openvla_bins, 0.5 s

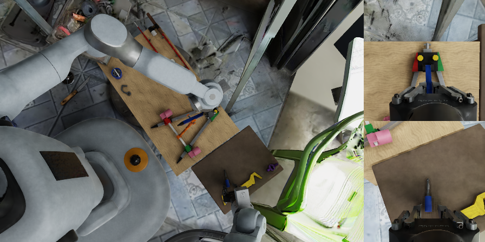R 194 268 1221, -8 -19 98, 98 -18 5, 32. L 92 -34 1218, 4 18 98, 59 79 -17, 12. Camera 1424, 0 -21 -98

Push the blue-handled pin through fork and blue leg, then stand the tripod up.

128 127 128 128 128 128 0 128 128 128 128 128 128 0
